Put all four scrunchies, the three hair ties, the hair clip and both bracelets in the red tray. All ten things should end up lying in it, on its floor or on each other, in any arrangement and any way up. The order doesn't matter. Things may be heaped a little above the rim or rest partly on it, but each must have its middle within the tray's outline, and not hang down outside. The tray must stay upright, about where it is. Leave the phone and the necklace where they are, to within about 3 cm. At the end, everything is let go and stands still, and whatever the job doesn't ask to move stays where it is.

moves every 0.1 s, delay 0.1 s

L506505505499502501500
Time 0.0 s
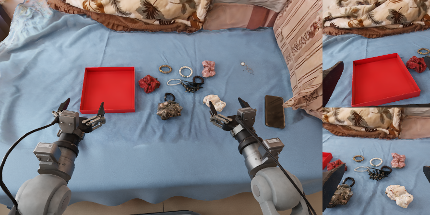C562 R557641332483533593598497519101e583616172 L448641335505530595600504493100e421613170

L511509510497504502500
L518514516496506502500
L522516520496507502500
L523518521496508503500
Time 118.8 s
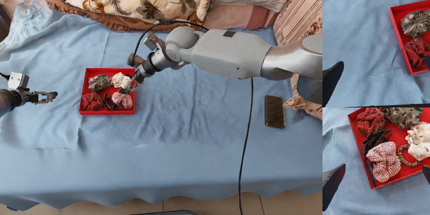C562 R471668360443582500528519594099e584576308 L399666353507578562599500489100e370549232

Re499495502
hold
hold
hold
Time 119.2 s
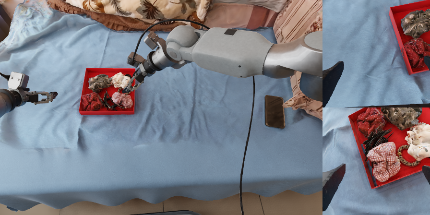C562 R471668360443582500528520594099e584574308 L399666353507578562599500489100e370549232

hold
hold
hold
hold
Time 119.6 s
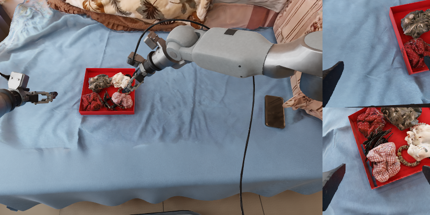C562 R471667360443582500529520594099e584574308 L399666353507578562599500489100e370549232

hold
hold
hold
hold
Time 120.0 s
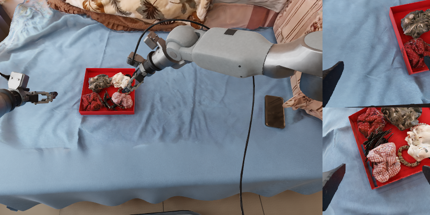C562 R471667360443582500529520594099e584574308 L399666353507578562599500489100e370549232

hold
hold
hold
hold
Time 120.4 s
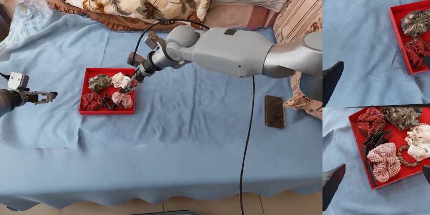C562 R471667360443582500529520594099e584574308 L399666353507578562599500489100e370549232

done
